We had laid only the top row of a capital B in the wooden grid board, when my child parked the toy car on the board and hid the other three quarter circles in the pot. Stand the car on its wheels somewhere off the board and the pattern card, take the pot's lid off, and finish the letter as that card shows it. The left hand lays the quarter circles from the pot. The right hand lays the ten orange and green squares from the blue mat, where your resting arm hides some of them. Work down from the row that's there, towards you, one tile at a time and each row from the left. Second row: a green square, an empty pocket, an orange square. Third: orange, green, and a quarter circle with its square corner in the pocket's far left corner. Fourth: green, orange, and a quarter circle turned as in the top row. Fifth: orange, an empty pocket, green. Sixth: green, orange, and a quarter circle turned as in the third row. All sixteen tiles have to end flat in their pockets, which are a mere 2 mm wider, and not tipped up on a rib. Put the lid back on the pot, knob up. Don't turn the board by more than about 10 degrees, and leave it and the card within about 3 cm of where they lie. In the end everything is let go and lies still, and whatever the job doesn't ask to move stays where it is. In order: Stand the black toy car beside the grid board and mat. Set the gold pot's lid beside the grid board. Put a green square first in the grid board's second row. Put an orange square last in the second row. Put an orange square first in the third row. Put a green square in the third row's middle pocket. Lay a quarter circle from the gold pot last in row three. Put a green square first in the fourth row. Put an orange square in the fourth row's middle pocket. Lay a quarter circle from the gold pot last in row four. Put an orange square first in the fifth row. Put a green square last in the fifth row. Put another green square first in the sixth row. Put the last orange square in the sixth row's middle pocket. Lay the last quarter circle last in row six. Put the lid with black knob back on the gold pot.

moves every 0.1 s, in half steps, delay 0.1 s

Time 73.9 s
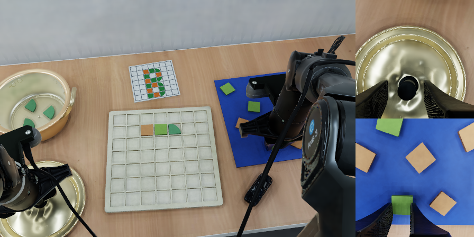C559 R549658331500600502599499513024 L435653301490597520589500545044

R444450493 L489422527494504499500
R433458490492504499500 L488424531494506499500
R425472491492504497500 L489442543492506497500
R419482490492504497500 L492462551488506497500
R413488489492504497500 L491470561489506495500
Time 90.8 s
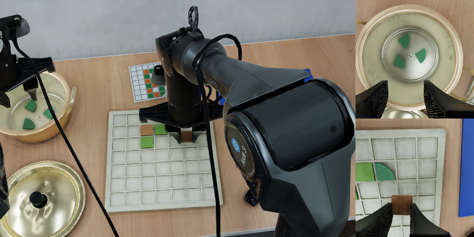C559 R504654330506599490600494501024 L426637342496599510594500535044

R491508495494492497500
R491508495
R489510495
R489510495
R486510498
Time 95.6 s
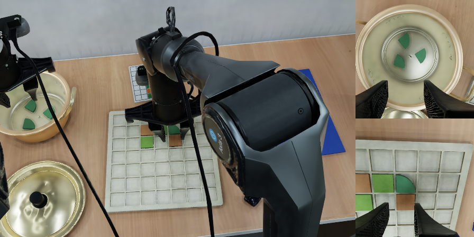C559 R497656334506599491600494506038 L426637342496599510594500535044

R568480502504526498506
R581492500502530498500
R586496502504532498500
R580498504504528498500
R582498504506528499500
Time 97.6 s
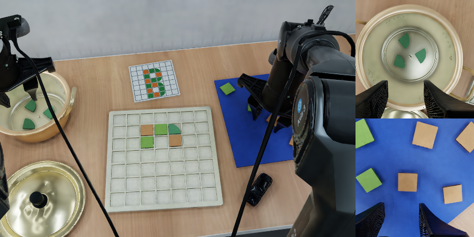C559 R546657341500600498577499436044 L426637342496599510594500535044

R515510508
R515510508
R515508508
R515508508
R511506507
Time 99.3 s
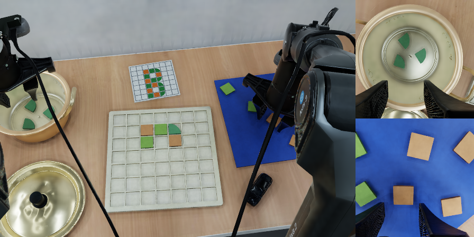C559 R549660343500600498576499435044 L426637342496599510594500535044

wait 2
R504504502
R505508507
R507510507
R507508509
R507508509
R505504507
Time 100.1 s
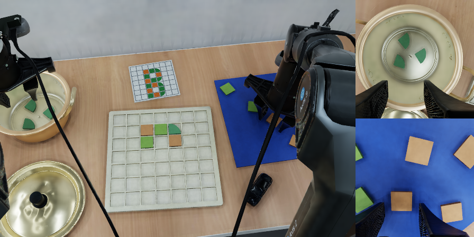C559 R550662344500600498576499435044 L426637342496599510594500535044

R502502504
hold
hold
R500498502502500500473
R500498502500500500473
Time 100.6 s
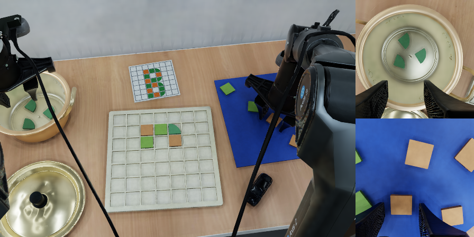C559 R551663345500600498576499435038 L426637342496599510594500535044

R500500500500500500486
R500500500500500500494
R500500498500500500494
R500500498500500500495
R500500498500500500504
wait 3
R500490502502500500500
R502480504506500499500
R502462504
R500448504
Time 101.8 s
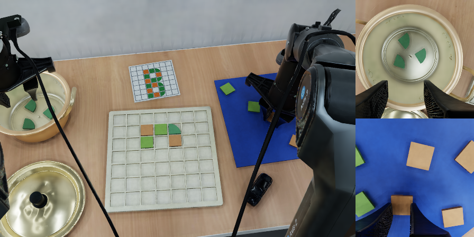C559 R551661346500600501576501435024 L426637342496599510594500535044

R475448489498490498500
R451450476494480497500
R443458473494478497500
R433472468492474497500
R430486461491474495500
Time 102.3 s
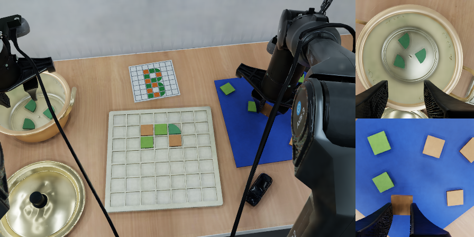C559 R542652344500600501582501443024 L426637342496599510594500535044

R427494455491474495500
R423496454491474495500
R425496455491474495500
R427496455491474495500
R427496455489474495500
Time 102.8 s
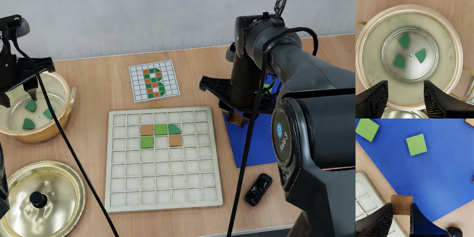C559 R526651337501600497592497460024 L426637342496599510594500535044

R427498455489474495500
R429498455491476495500
R427498455491476495500
R427498455491476495500
R427498457490476497500
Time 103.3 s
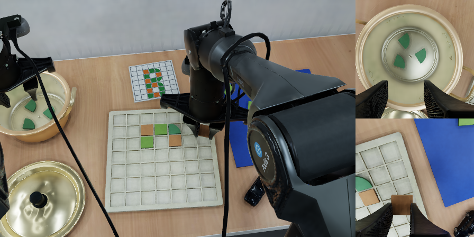C559 R511651330504600493597494476024 L426637342496599510594500535044

R424500463490476497500
R421502468490478499500
R425504471490480499500
R446504477492486499500
R459512485492484497500
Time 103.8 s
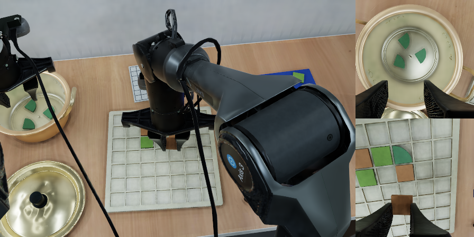C559 R494652324506599488600493495024 L426637342496599510594500535044

R467518492492482497500
R470520494492482497500
R477518493492482499500
R485510494494488499500
R487508494496494500500
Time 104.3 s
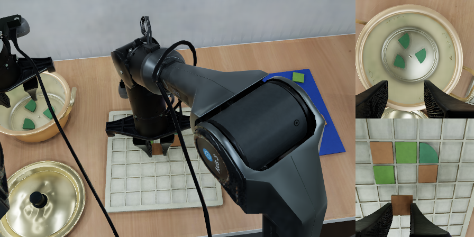C559 R490655323508599486600493504024 L426637342496599510594500535044

R484508496
R482510496
R482510496
R484510498
R484510502
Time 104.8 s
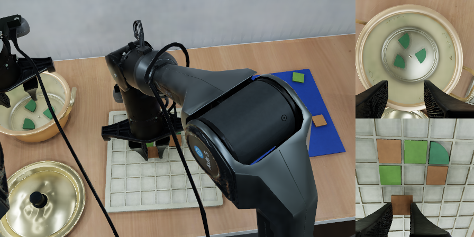C559 R488657323508598484599493507024 L426637342496599510594500535044

R488506503
R490502501
R492500499
R494500499
R494500499
R494500499
R494500499
R494500499
R494500499
R496500500
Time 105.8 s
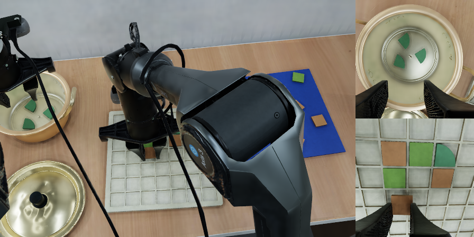C559 R486658323508598484599493507024 L426637342496599510594500535044

R498500498
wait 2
R498502500
R496504500
R494506501
R494508503
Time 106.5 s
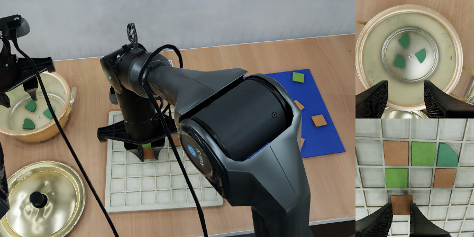C559 R486659323509598484599492507024 L426637342496599510594500535044

R494508503
R494506503
R494506501
R494504501
R496502502
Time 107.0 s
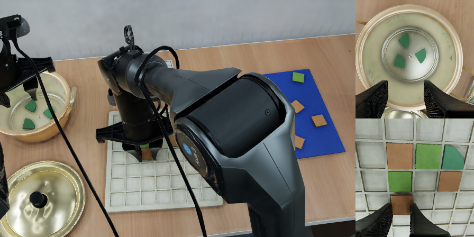C559 R485660323509598484599492507024 L426637342496599510594500535044

hold
hold
hold
R500500500500498500514
R500500500500498500510
hold
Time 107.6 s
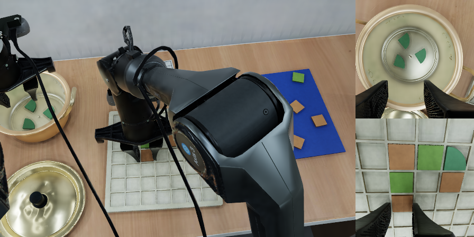C559 R484661323509598484599492507031 L426637342496599510594500535044

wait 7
R498490504502500502500
R495480505505500505500
R498464504505500505500
R498450502505500505500
R520448519507492505511
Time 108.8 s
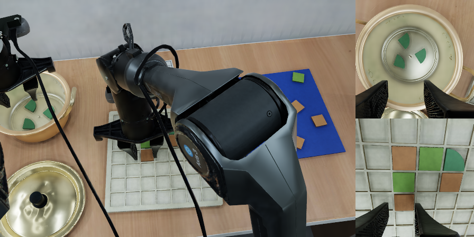C559 R483658324507599486600494507034 L426637342496599510594500535044

R544454536507486505511
R552464538505484505506
R565474548506484503500
R570482551506482501500
R574486553504480500500
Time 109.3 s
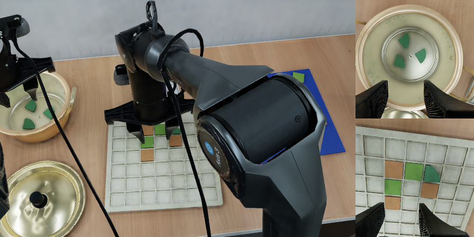C559 R491652332503600490599499517044 L426637342496599510594500535044

R576490555504480498500
R576492557504478498500
R576496555504480498500
R576500553502480498500
R578500554502480498500
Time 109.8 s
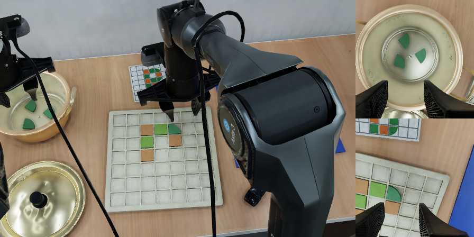C559 R505650344501600495595500530044 L426637342496599510594500535044

R576500553502480500500
R576502553504480500500
R576504552504480498500
R571504549502480498500
R550502534502486498500
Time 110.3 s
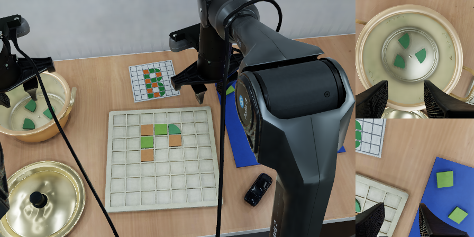C559 R518652356500600498590501543044 L426637342496599510594500535044

R539514525502486498500
R532522516500486498500
R532526518500484500500
R528524519502488500500
R520512515504492500500
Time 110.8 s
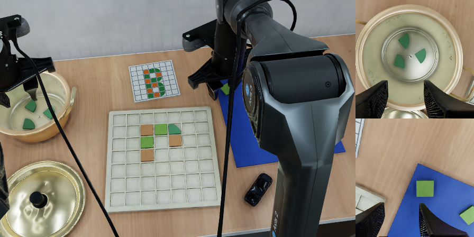C559 R524655360500600497586502551044 L426637342496599510594500535044

R517508512
R515508510
R517512510
R517512510
R515512512
